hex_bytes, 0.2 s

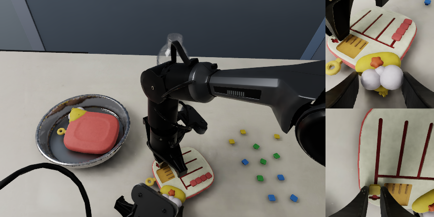R 20 476 271, 0 100 -4, 48 -3 -87, 13. L 32 484 170, 44 54 72, 85 0 -52, 52. Camera 509, 3 73 68, 100 -4 0

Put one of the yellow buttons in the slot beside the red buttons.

859811802800800800FFF800800800800800800D72
